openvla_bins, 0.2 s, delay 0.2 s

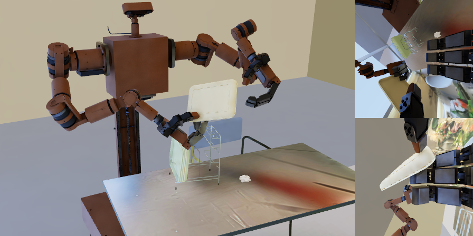R 93 -13 1612, 53 -81 -26, -61 -15 -78, 0, tips -139 -61 121, -117 -78 111, -71 -82 96, -51 -106 83. L 308 -127 1754, -90 38 -21, 23 83 51, 53, tips -135 58 130, -147 119 129, -122 145 128, -96 168 116. Camera 939, 0 -94 -34

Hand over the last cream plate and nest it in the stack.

121 142 121 84 113 137 0 128 128 128 128 128 128 128 128 128 128 128 128 90 145 113 127 123 125 110 128 128 128 128 128 128 128 128 128 128 128 128
